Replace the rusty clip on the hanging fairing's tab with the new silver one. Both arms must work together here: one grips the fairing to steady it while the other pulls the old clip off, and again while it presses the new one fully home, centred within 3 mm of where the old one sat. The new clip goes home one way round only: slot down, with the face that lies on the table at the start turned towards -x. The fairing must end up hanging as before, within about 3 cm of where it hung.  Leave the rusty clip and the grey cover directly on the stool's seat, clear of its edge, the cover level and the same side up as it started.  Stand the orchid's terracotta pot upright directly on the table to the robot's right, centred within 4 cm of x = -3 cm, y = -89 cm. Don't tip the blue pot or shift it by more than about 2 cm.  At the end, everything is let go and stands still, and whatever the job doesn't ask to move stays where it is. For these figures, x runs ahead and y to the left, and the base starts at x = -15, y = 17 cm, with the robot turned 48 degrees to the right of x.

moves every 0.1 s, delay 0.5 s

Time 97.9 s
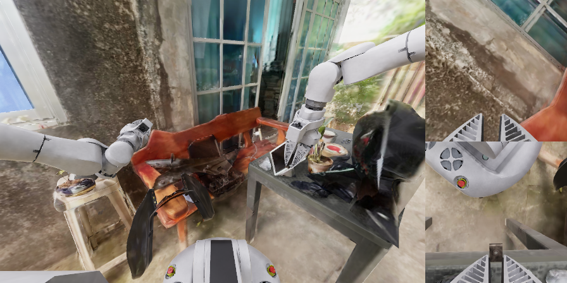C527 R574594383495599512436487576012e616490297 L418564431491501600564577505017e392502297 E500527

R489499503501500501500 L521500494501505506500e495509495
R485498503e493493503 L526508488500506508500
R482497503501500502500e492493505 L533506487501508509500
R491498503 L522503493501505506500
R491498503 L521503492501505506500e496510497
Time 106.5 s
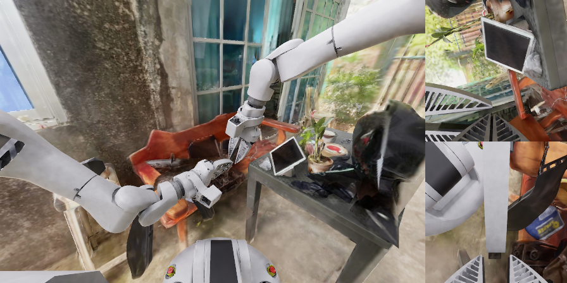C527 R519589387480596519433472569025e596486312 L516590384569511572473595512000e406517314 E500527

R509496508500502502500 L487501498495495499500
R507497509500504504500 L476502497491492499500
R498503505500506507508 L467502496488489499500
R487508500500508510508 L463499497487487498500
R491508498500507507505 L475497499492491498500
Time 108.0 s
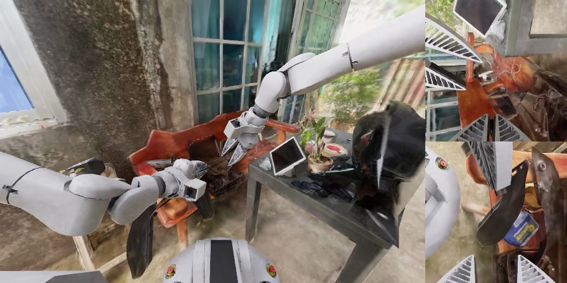C527 R511591390461588527456457579043e604492309 L489593379545537581479593469004e390509297 E500527

R483508498500509509507 L468500495488489499500
R489509496500507506500 L476495499493491499500e496489485
R489509496500507507507 L476495500493491498500e498487489
R484509497500509510507 L469499498489489499500
R490510496499506507500 L478493503494492499500
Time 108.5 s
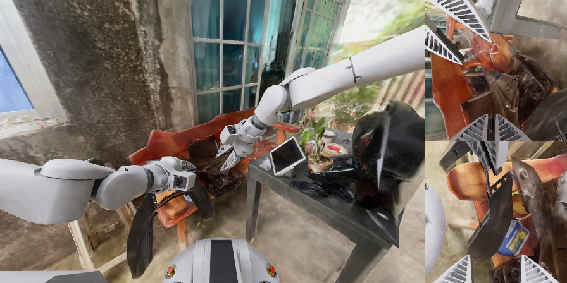C527 R505595389454583531470452583050e608497309 L477593377534549581486587453004e384507286 E500527

R489511496499506507507 L483500504492491499500
R483510498499509510506 L482508502487488499500e513474520
R482514495499510511509 L484518502484487500500e521470532
R483515495499510511507 L489516506485487500500
R484517495499510511507 L491518507485487500500
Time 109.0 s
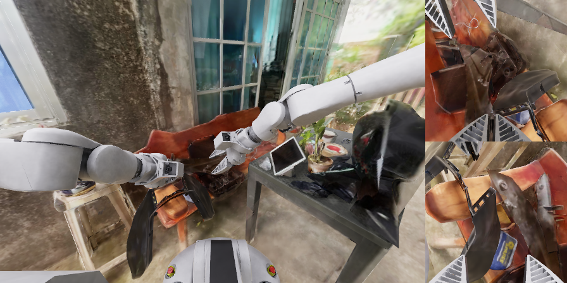C527 R496597388446574540490448585061e609505309 L463594374521564574499576435004e382501278 E500527

R484517495499510512500 L491520506485487500500
R484518494499509512506 L491517508485487499500
R484518494499509512505 L491516508485487499500e532481527
R484518494499510512506e495538501 L492515507485486499500e535481526
R484518494498510512500e493540501 L495508512487487499500
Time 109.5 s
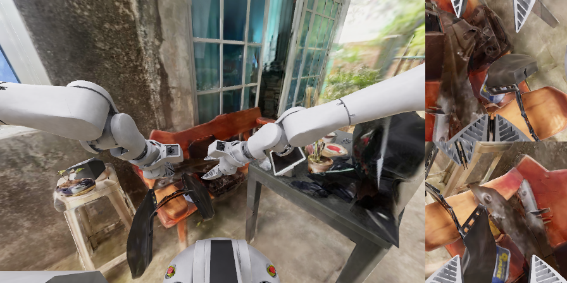C527 R489601388440564548511447584072e610513311 L456597376509578562515561422004e388491286 E500527

R485521493498509511506 L495511511486487499500
R485521495499509511505 L494517506485487499500
R486517495499508510506 L497520503488489499500
R489513495499506508500 L499521501491492499500e531501519
R491509497499504506500 L500519499492494500500e528500515
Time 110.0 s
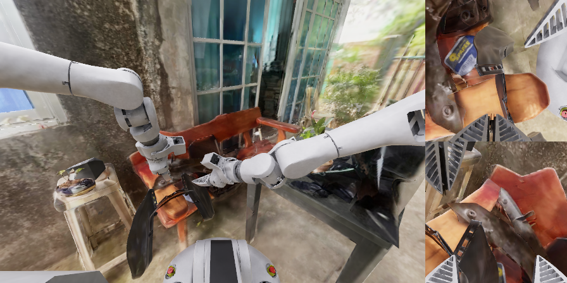C527 R481607389438548562539451578081e608530312 L451606378498593537539534415004e404483302 E500527

R493507497499503504500 L504510506496496500500
R495504498500502503500 L503509502497497499500
R496503499500502502500e497514496 L501509498496497499500
R497502500500502502500e498513496 L500508499497498500500e515499505
R500507498 L499509499498498501500e516497505
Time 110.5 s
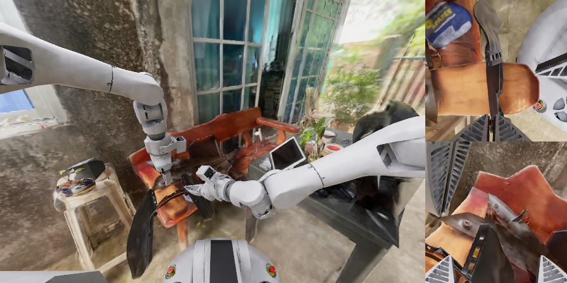C527 R475614388440539570557460572088e603545312 L449615380495599515556515419004e419484312 E500527

R500506499500501501500 L505504503499499499500
R498503500500502502500 L503504503499499499500
R497502500 L500506501498498500500
R497501499 L500505501
Re501506496 L499503500
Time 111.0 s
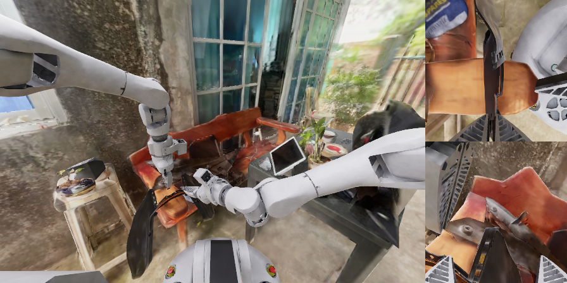C527 R473615387440536572562463569088e601551311 L448620380494599508560510421004e426486316 E500527

Re501506496
R502504499
R501503499
R501502499
hold
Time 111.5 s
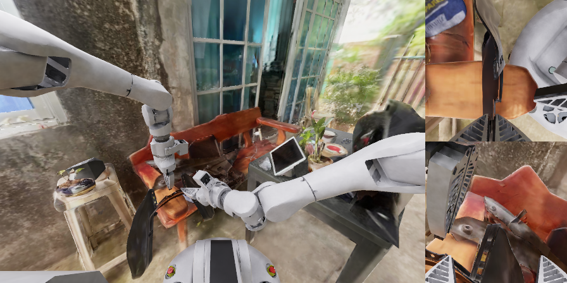C527 R472615387441534573563464568088e600554310 L450621381495600506562508422004e429486318 E500527

hold
hold
hold
hold
R495502507 L500504500
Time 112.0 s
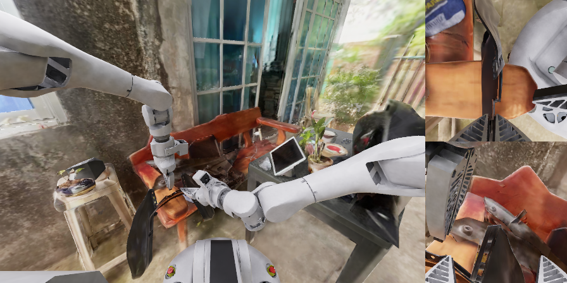C527 R472616387441535573564464568088e600555310 L450621381495600506563508422004e429487318 E500527

R491506513 L500508499500499500500
R489507514 L500510500
R489506511 L503509499
R490504508e491511499 L504507500500499499500
R492503506e493511497 L503505500
R496507504 L503504501e506497501
R496505504 L504504501e507496500
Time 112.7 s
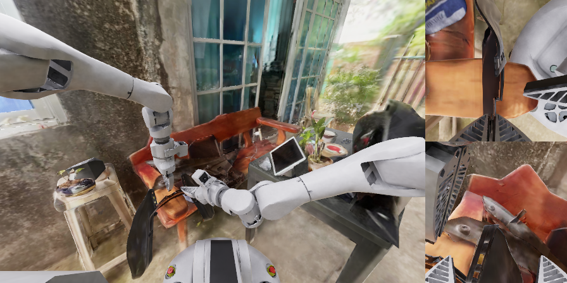C527 R471617391441535573563463568088e598556310 L449623381494600506563508423004e429488319 E500527

R496502504 L506500503501499499500
R495501504 L504501502
R494501505 L502502502
R494501504 L502503501
R496500502501500501495 L503502501
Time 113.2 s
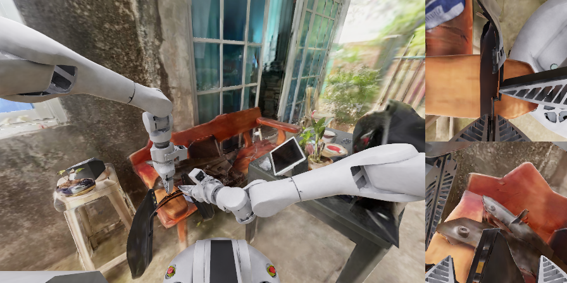C527 R467620395441535573564464568088e594559311 L448627380494600505564508423004e430489320 E500527

R497498500501500501495 L502501501
R498498500500500501490 L502500501
R499498500500500501490 L502500501
R499498500500500501490 L502500501
R499499500500500501490 L502500501
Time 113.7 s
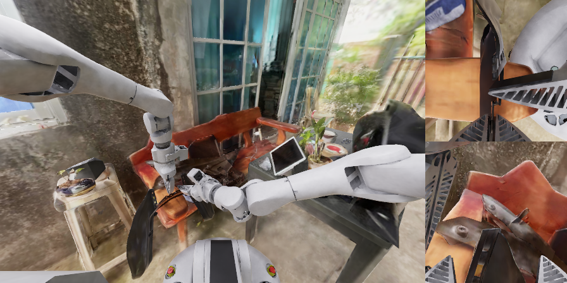C527 R466621397442535573563463568088e592560311 L449628380494600506564508424004e431489320 E500527

R499500500500500500490 L502500500
R500500500500500500490
R500500500500500500490
R501500501500500500490
R500500501500500500490
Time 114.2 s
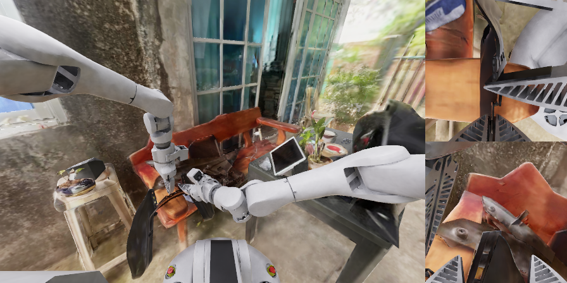C527 R465620397441534573564464568067e592561311 L449628380494600506564508424004e431489320 E500527

R500500500500500500495
R500500501500500500495
R500500501500500500495
R500500500500500500505
hold
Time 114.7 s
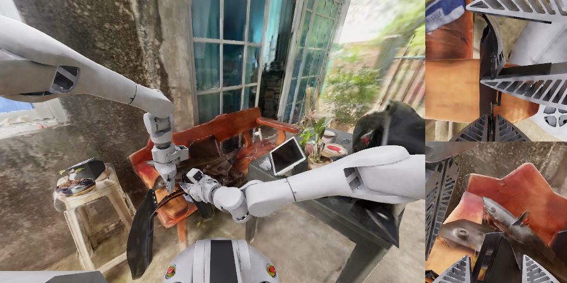C527 R465620397441534573564464568052e592561311 L449628380495600506564508424004e431489320 E500527

hold
L501500501
L502501502500499500500
L502501502
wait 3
L499501499
L499501499
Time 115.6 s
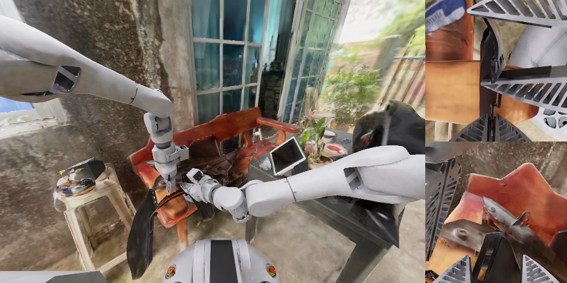C527 R465620397441534573564464568052e592561311 L450628381495600506565508424004e432489320 E500527

L499502499
L499502499
L499502500
L499502501
L500502500
L501501499
hold
L500501500
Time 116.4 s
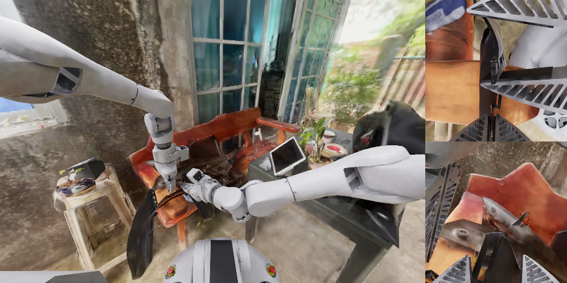C527 R465620397441534573564464568052e592561311 L450629381495600506565508425004e432490320 E500527

hold
Le503497500
Le503497500
L502499502
hold
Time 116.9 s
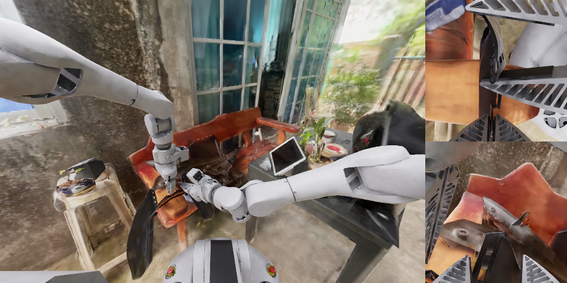C527 R465620397441534573564464568052e592561311 L450629381495600506565508425004e432490320 E500527

hold
hold
L499502500
L499503500
L499504500
L499505501
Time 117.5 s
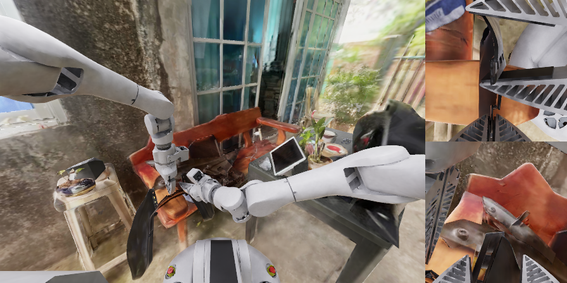C527 R465620397441534573564464568052e592561311 L450629381495600506565508425004e433490320 E500527

L499505501
L499505500
L499505500
L500506501
L500506501
L500506501
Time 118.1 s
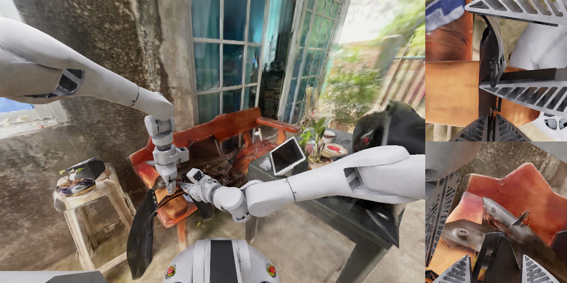C527 R465620397441534573564464568052e592561311 L450630381495600506565508425004e433491321 E500527

L500503501
hold
hold
hold
hold
